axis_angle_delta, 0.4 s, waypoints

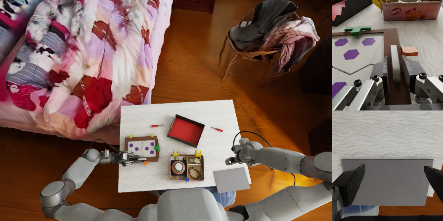R 300 -355 116, 0 0 -100, 8 -100 0, 80. L 374 190 59, -1 -91 -42, -100 1 0, 19. Camera 49 49 1391, 44 -2 -90, -6 -100 -1

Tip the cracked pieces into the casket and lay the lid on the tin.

right position: 0.0 0.0 0.0; rotation: 0.29 -0.85 -0.43 0.1
left position: 0.0 0.0 0.0; rotation: -0.72 0.50 -0.49 0.1; gripper: 1.7
